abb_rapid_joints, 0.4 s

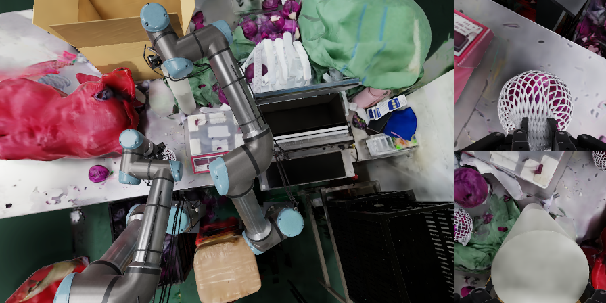R joints 120 -47 23 -80 -90 -2, 638 270 406, 21 12 -97, -53 85 0, 88. L joints 88 -114 135 -110 -90 -37, 295 371 157, 0 1 -100, -57 82 1, 26. Camera 91 30 1216, 21 0 -98, 1 -100 0
T_ROB_R: MoveAbsJ [119.9,-46.6,22.7,-80.2,-89.8,-2.1], vmax, fine, tool0;
T_ROB_R: g_MoveTo 87.6;
T_ROB_L: MoveAbsJ [87.9,-114.4,135.1,-110.5,-89.9,-37.0], vmax, fine, tool0;
T_ROB_L: g_MoveTo 25.6;

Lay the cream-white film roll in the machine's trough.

T_ROB_R: MoveAbsJ [119.9,-46.0,21.2,-78.9,-89.5,-2.1], vmax, fine, tool0;
T_ROB_R: g_MoveTo 47.6;
T_ROB_L: g_MoveTo 0.0;
